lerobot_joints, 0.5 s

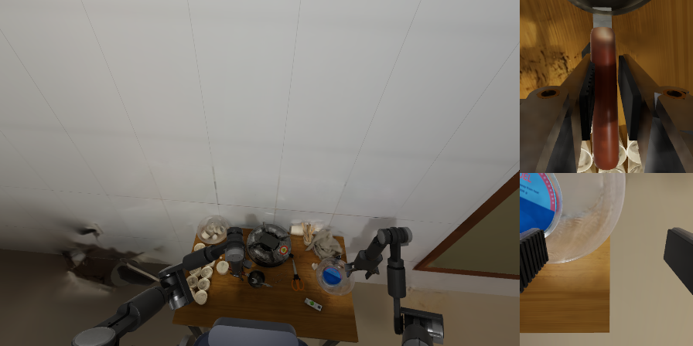R joints -57 62 89 -104 35 136 11, 450 -422 120, -3 0 -100, 1 -100 0, 75. L joints -131 -99 151 -102 -39 124 20, 406 94 136, -1 -3 -100, -98 20 1, 15. Camera -56 -5 1300, 67 4 -74, 9 -100 2
{"right_j1.pos": -57.4, "right_j2.pos": 62.4, "right_j3.pos": 88.7, "right_j4.pos": -104.1, "right_j5.pos": 34.6, "right_j6.pos": 136.0, "right_j7.pos": 11.1, "right_grip.pos": 100, "left_j1.pos": -130.6, "left_j2.pos": -99.5, "left_j3.pos": 151.0, "left_j4.pos": -102.1, "left_j5.pos": -39.4, "left_j6.pos": 123.6, "left_j7.pos": 20.5, "left_grip.pos": 21}

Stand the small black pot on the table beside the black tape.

{"right_j1.pos": -57.4, "right_j2.pos": 62.4, "right_j3.pos": 88.7, "right_j4.pos": -104.1, "right_j5.pos": 34.6, "right_j6.pos": 136.0, "right_j7.pos": 11.1, "right_grip.pos": 100, "left_j1.pos": -127.2, "left_j2.pos": -97.8, "left_j3.pos": 151.6, "left_j4.pos": -109.4, "left_j5.pos": -39.2, "left_j6.pos": 126.5, "left_j7.pos": 23.2, "left_grip.pos": 0}
